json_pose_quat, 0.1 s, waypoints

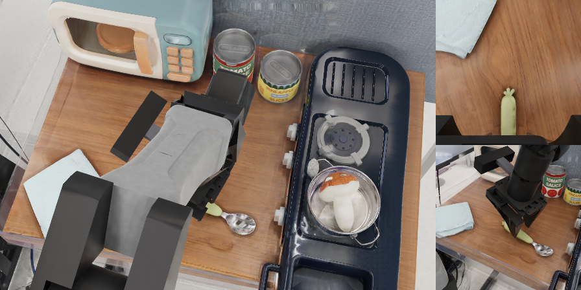R 273 -28 28, 12 32 -94, 95 -32 1, 46. Camera -26 -103 822, 44 7 -90, 17 -99 0
{"arm": {"position": [0.273, -0.028, 0.028], "rotation": [0.099, -0.800, -0.573, -0.144], "gripper": 0.046}}

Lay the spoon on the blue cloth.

{"arm": {"position": [0.272, -0.029, 0.016], "rotation": [0.104, -0.806, -0.566, -0.137]}}
